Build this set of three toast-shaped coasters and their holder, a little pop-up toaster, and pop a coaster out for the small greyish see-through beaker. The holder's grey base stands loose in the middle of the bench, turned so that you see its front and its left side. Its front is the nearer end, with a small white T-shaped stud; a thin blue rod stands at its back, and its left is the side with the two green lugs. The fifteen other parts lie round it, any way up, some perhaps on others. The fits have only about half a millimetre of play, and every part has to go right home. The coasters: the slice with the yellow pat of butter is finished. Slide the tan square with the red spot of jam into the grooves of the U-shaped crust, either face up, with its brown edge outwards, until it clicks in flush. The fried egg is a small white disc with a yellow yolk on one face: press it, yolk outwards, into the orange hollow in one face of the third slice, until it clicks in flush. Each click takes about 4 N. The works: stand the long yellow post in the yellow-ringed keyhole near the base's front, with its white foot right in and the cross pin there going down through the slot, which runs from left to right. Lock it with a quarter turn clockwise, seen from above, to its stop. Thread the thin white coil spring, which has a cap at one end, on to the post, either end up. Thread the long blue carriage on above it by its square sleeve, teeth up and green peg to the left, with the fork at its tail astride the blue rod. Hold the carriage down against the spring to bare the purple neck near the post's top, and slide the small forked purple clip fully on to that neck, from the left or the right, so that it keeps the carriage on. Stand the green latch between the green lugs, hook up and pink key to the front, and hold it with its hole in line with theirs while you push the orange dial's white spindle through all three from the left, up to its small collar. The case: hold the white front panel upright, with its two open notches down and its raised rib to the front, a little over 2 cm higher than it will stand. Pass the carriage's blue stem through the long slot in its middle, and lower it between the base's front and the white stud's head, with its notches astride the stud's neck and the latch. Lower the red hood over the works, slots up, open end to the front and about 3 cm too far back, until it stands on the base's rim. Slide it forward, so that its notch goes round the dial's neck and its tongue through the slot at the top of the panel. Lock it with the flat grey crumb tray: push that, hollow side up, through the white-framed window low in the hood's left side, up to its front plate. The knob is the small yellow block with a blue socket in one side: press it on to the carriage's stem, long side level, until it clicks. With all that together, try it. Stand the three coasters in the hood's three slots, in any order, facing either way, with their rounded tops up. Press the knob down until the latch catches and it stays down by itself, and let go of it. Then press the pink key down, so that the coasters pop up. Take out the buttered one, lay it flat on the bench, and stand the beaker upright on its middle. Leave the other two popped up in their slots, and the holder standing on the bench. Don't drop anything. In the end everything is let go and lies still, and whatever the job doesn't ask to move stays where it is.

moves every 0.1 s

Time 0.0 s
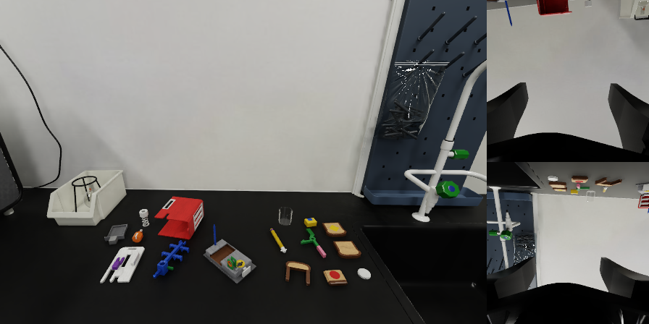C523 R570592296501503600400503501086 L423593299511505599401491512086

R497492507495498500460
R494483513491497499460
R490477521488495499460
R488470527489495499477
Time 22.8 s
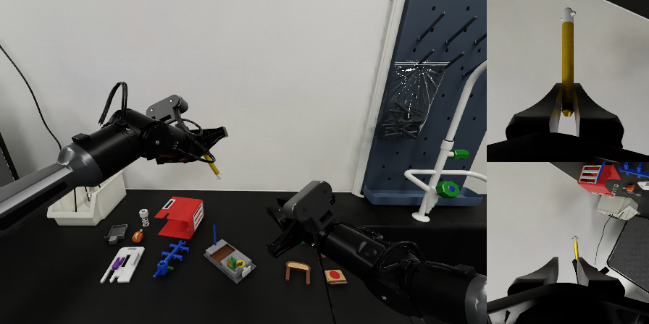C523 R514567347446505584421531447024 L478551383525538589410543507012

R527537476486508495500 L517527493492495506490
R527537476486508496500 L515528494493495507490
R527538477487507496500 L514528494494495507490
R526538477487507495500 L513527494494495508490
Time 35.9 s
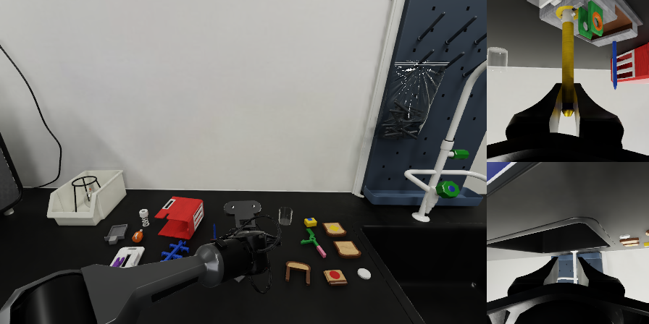C523 R598609291546553571417498555025 L499610372494553585400502492012

L498514498
L498513498497500501490
L498513498497500501490
L499512498
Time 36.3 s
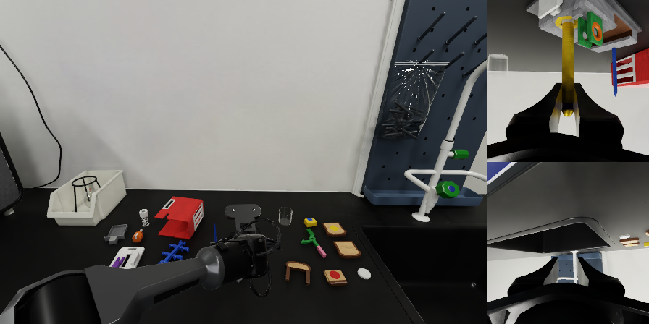C523 R598609291546553571417498555025 L499612372495554584400501493012

L498505499
L498502499
L498502499
L499502499
L499501499
hold
L500501501499504500490
L501499503500509500490
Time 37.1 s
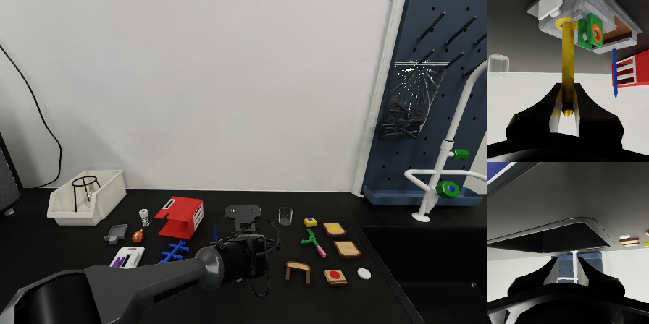C523 R598609291546553571417498555025 L499612372496555584400501495012

L502500503500514501490
L503499503500516501490
L503499502501516501490
L503499502501516501490
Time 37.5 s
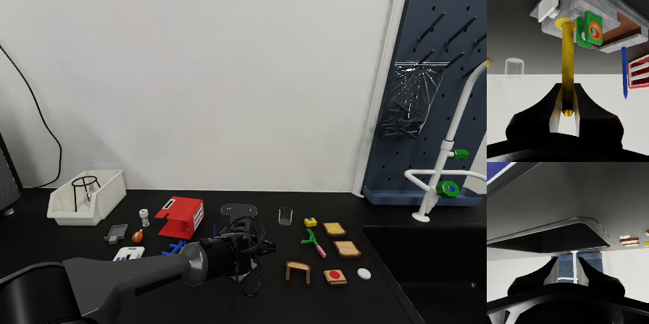C523 R598609291546553571417498555025 L500613372509556583401501510012

L504499501501516501490
L504499502501517501490
L503499501501517501490
L503499501501517500490
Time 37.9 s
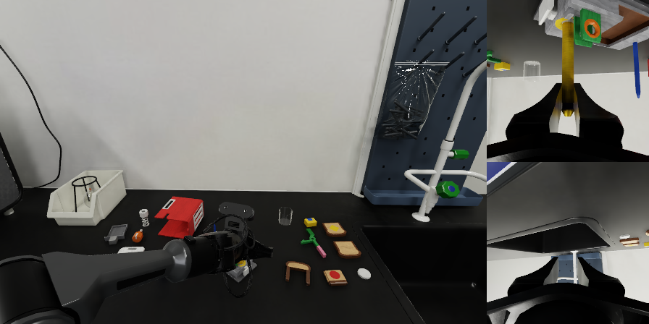C523 R598609291546553571417498555025 L501613372523555580404500528012

L503499501501516500490
L503499501501516499490
L503498502501516499490
L504498502501516499490
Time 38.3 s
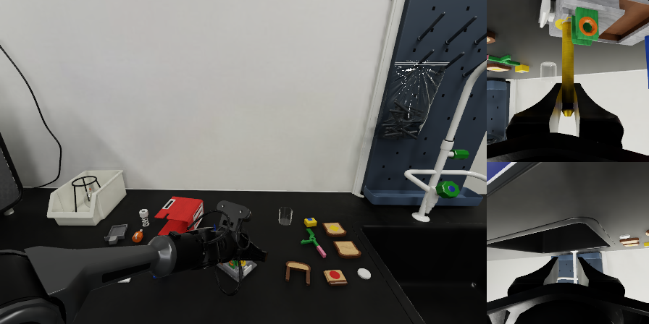C523 R598609291546553571417498555025 L502613372536556575410499544012

L503497502502515499490
L502497502502515498490
L501498502501511499490
L501498503501510498490
